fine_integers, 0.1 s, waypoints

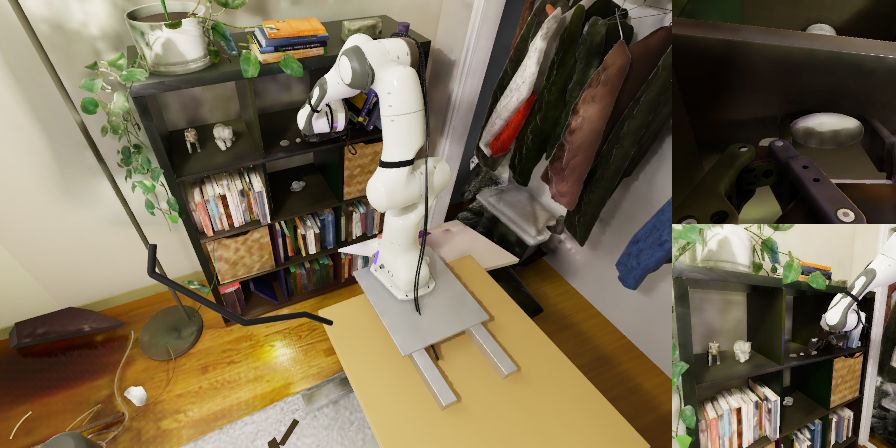R 676 32 370, 49 5 -87, -8 100 0, 55. Camera -646 505 1211, 65 -29 -70, -40 -92 0
67567,3169,36954,-1100,26229,356,5471

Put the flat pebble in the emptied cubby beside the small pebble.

69100,3313,36455,-1174,26102,421,1416
